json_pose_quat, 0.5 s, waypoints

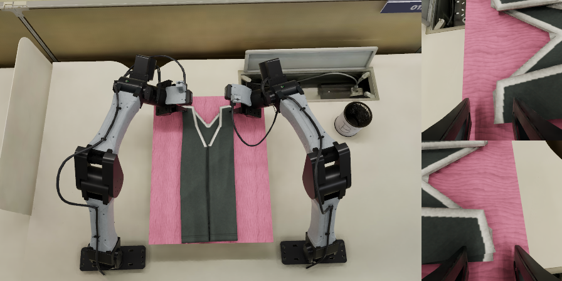R 456 -79 125, 15 68 -72, 99 -6 16, 41. L 464 80 132, 11 -69 -71, -98 3 -17, 39. Camera 9 8 1126, 31 -1 -95, -3 -100 0
{"right": {"position": [0.456, -0.079, 0.125], "rotation": [0.199, -0.653, -0.658, -0.317], "gripper": 0.041}, "left": {"position": [0.464, 0.080, 0.132], "rotation": [0.209, 0.623, -0.685, 0.315], "gripper": 0.039}}

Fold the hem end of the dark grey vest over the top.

{"right": {"position": [0.455, -0.077, 0.124], "rotation": [0.201, -0.652, -0.660, -0.315], "gripper": 0.040}, "left": {"position": [0.463, 0.080, 0.128], "rotation": [0.213, 0.622, -0.688, 0.308], "gripper": 0.040}}
